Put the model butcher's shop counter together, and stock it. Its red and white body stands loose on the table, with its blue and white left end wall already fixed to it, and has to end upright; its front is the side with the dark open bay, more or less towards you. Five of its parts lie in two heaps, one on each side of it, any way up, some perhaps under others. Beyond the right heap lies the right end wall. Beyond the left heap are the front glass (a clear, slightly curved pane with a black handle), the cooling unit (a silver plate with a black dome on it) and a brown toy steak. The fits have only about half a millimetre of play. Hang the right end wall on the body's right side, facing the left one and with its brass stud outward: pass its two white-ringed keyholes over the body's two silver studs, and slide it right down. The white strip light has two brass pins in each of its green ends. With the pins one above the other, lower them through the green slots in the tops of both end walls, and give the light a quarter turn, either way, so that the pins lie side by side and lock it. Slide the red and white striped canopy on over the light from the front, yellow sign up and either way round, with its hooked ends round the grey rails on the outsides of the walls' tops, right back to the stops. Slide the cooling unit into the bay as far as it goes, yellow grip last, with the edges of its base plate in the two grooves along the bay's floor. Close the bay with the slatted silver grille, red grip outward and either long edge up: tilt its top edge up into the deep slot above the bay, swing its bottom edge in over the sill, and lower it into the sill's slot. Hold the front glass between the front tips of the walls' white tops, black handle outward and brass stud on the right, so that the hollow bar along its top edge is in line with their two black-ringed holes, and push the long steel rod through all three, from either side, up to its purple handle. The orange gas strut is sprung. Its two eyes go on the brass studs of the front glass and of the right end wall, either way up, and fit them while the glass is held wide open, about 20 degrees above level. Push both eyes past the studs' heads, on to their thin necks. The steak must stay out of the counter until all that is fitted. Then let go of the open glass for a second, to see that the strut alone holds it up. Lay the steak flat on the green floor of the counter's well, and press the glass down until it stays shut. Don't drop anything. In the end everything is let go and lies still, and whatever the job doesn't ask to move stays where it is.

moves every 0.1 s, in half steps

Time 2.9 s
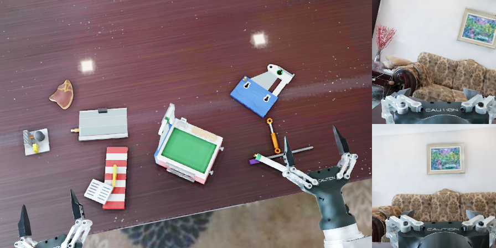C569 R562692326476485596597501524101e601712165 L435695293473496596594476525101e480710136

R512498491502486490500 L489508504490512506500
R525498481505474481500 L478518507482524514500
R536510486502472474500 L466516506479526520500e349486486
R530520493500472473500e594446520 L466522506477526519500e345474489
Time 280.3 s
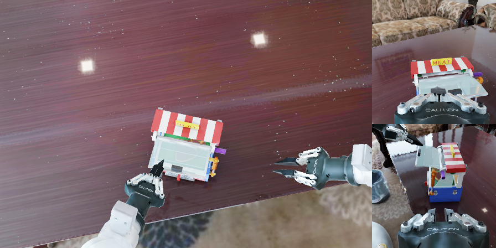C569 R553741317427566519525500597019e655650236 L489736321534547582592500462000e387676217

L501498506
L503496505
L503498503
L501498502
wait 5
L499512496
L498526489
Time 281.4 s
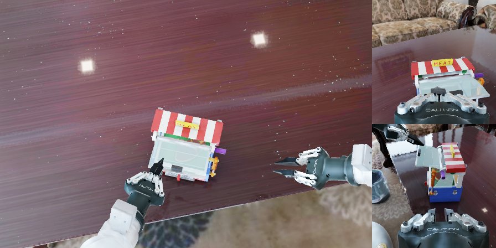C569 R553741317427566519525500597019e655650236 L488737321534546582592500462000e388677217

L497534485
L499530487
L500532492
L499540494
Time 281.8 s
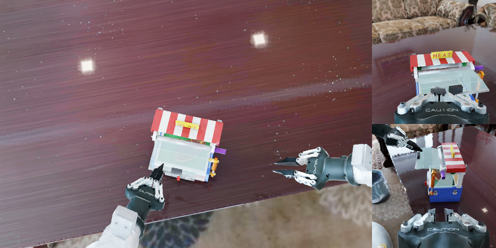C569 R553741317427566519525500597019e655650236 L488742320534546582592500462000e388679217

L499542496
L499540498
L500540502
L501540506
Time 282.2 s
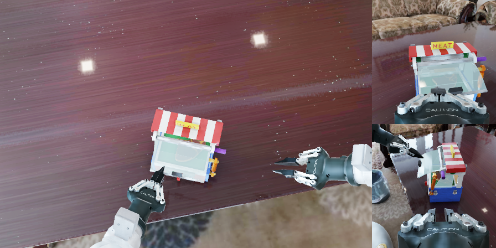C569 R553741317427566519525500597019e655650236 L489749320534546582592500462000e389682218

L502538511e510524502
L503536513e512526503
L502532519
L501528521
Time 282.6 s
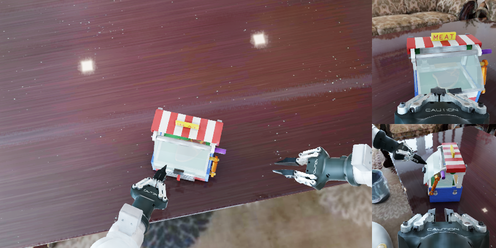C569 R553741317427566519525500597019e655650236 L489756323534547582592500461000e392686220

L502522517
L501516513
L502510509
L500508508
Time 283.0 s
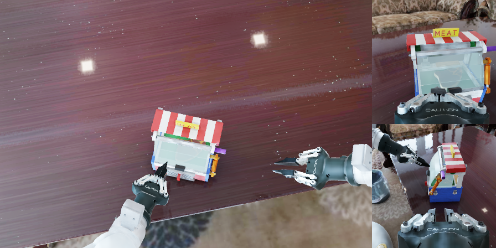C569 R553741317427566519525500597019e655650236 L490759326534547582592500462000e393688222

L501504504
hold
L497498495
L493494488
L485472468
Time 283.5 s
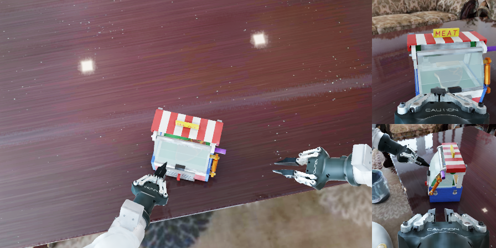C569 R553741317427566519525500597019e655650236 L489758325534547582592500462000e392686220

L480456452
L482444445
L483442443
L492464463
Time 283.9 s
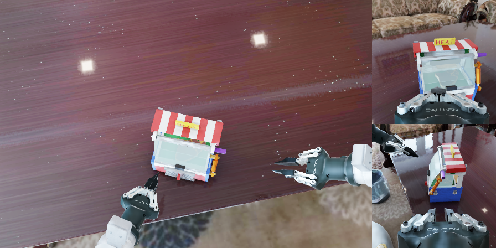C569 R553741317427566519525500597019e655650236 L485748315534547582592500462000e387679212

L499488485e494494480
L501498496e498502489
hold
hold
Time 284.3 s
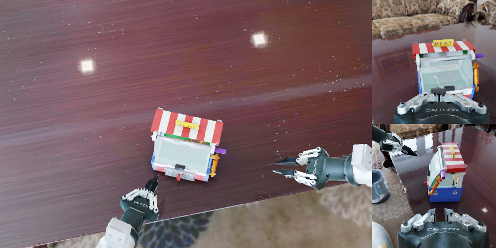C569 R553741317427566519525500597019e655650236 L485747314534547582592500462000e387678210

hold
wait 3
L486476470500502500540
L474448443500502500540
L474434428500500498540
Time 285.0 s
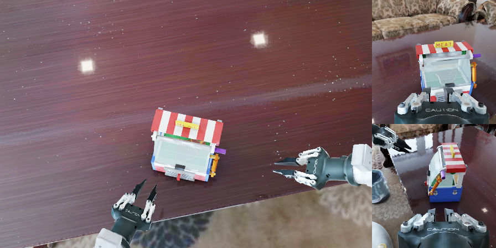C569 R553741317427566519525500597019e655650236 L480741307534547582592501462033e384672203

L482430428500500498540
L492460457500502498540
L503484486500502498540
L502498499500500500535
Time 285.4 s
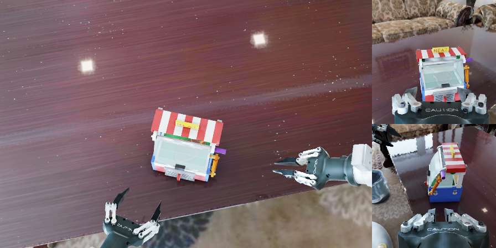C569 R553741317427566519525500597019e655650236 L479734300535546582592500461085e382664194

L500500500500500500522
L500500500500500500510
hold
hold
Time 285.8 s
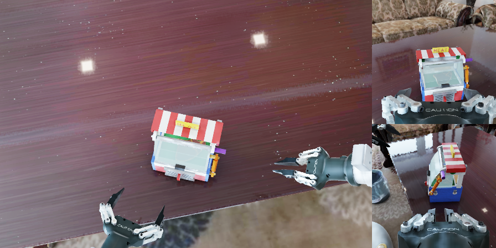C569 R553741317427566519525500597019e655650236 L479734300535546582592500461100e382664194

hold
hold
hold
hold
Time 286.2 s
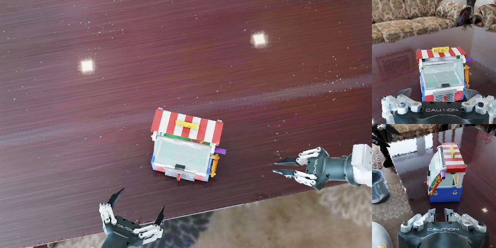C569 R553741317427566519525500597019e655650236 L479734300535546582592500461100e382664194

hold
hold
hold
hold
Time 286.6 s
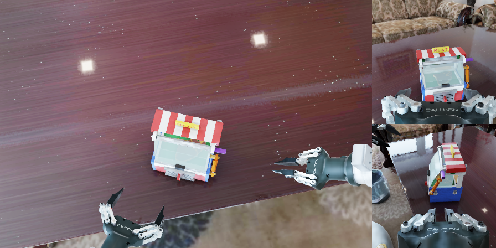C569 R553741317427566519525500597019e655650236 L479734300534546582592500461100e382664194

hold
hold
hold
hold
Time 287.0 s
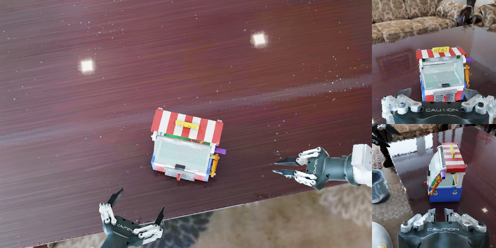C569 R553741317427566519525500597019e655650236 L479734300534546582592500461100e382664194

done
